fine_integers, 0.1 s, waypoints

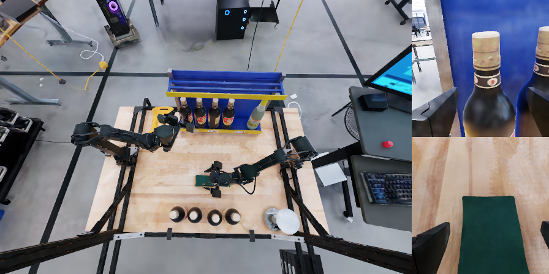R -105 11 44, 4 81 -59, 100 -4 2, 79. L 193 135 247, 96 -28 -5, -29 -96 -4, 57. Camera -252 7 929, 41 1 -91, 2 -100 0
-10498,1137,4350,-16927,-16420,-8765,7863,19280,13525,24748,21254,-3480,20405,5686

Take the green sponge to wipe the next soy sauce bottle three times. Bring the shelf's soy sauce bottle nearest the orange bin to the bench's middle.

-10326,4571,1789,-16922,-16409,-8791,7955,23556,12743,24745,21578,-2937,20693,5556
